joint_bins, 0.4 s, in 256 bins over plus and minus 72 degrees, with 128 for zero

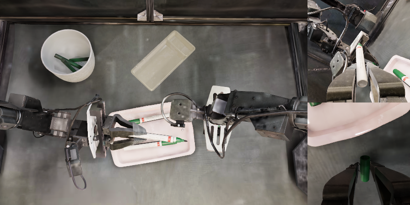R joints -20 9 35 1 46 -11, 110 -164 21, -1 0 -100, 99 -14 -1, 14. L joints 24 25 52 32 -80 48, 69 15 126, -15 -99 2, -58 7 -81, 12. Camera -3 -5 703, 25 -1 -97, 1 -100 1

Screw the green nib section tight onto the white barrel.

138 117 121 127 146 138 0 128 128 128 128 128 128 0
